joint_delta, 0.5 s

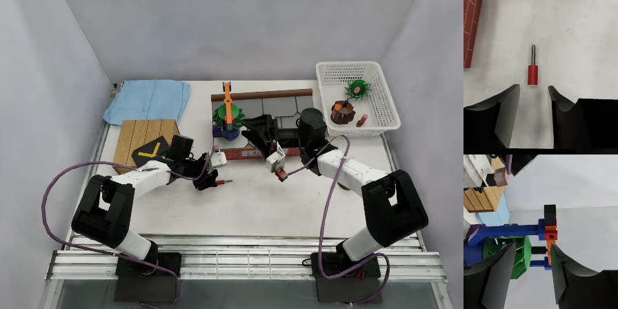R joints 25 90 52 36 -65 -86, 331 -3 271, 1 100 -2, 11 2 99, 43. L joints -21 89 43 -11 39 43, 277 106 56, 18 -74 -65, -97 -24 0, 35. Camera -157 10 958, 51 3 -86, 1 -100 -4

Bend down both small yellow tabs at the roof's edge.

R398549552290390730501 L500503500508500498501
